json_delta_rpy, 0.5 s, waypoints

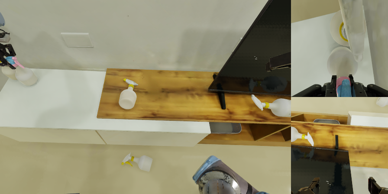R 370 -412 859, 49 -3 -87, 1 100 -3, 88. L 671 664 573, -10 -27 -96, 95 -31 -1, 25. Camera 74 9 1187, 53 -4 -85, -4 -100 2

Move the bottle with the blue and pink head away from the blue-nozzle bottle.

{"left": {"position": {"x": -48.4, "y": 0.7, "z": 51.7}, "rotation": {"roll": 0.4, "pitch": -0.4, "yaw": -4.1}, "grip": 0.00}}
